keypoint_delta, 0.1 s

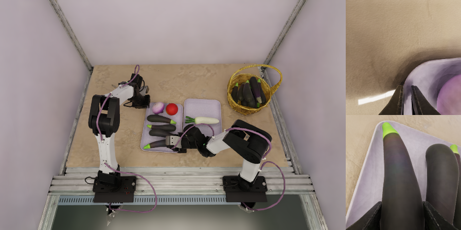R -33 925 360, -81 54 21, 2 -35 94, 39. L -163 935 591, 29 94 17, 96 -28 -8, 11. Camera 954, -1 87 49, 100 1 0

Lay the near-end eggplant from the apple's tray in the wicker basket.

R502490500500487535499514462 L499512496480508492502500490
